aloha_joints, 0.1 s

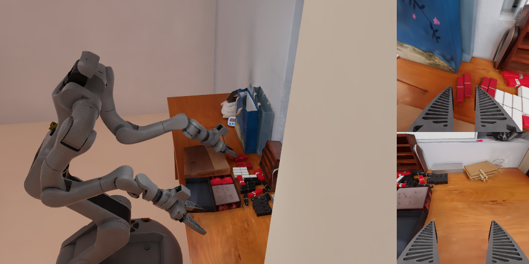R joints -88 0 0 -146 0 -60 -1, 425 -228 88, 74 0 -67, 0 -100 0, 119. L joints 44 -12 -2 -101 -9 57 31, 646 262 65, 67 27 -69, 37 -93 0, 50. Base. Camera 296 -1362 1328, 8 82 -56, 100 -10 0
[0.775, -0.205, -0.036, -1.770, -0.154, 0.988, 0.535, 0.41, -1.544, 0.004, -0.008, -2.551, -0.002, -1.044, -0.009, 0.99, 0.000, 0.000, 0.000]

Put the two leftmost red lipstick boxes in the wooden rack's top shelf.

[0.692, -0.198, -0.064, -1.631, -0.154, 0.935, 0.535, 0.42, -1.544, 0.004, -0.008, -2.551, -0.002, -1.044, -0.009, 0.99, 0.000, 0.000, 0.000]
